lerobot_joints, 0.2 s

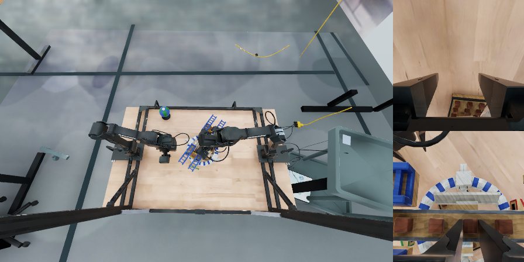R joints 7 108 105 -64 19 36, 7 -16 228, 28 41 -87, 83 -55 1, 13. L joints 0 76 42 -41 0 0, -4 204 75, 0 -26 -97, 100 -2 1, 55. Camera -290 22 1046, 41 1 -91, 2 -100 0
{"right_j1.pos": 6.8, "right_j2.pos": 107.8, "right_j3.pos": 105.4, "right_j4.pos": -64.2, "right_j5.pos": 19.3, "right_j6.pos": 35.7, "right_grip.pos": 17, "left_j1.pos": 0.0, "left_j2.pos": 75.5, "left_j3.pos": 41.8, "left_j4.pos": -41.0, "left_j5.pos": -0.4, "left_j6.pos": -0.2, "left_grip.pos": 69}

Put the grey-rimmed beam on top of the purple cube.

{"right_j1.pos": 6.3, "right_j2.pos": 106.7, "right_j3.pos": 102.8, "right_j4.pos": -61.9, "right_j5.pos": 18.2, "right_j6.pos": 34.6, "right_grip.pos": 0, "left_j1.pos": 0.0, "left_j2.pos": 75.5, "left_j3.pos": 41.8, "left_j4.pos": -41.0, "left_j5.pos": -0.4, "left_j6.pos": -0.2, "left_grip.pos": 69}
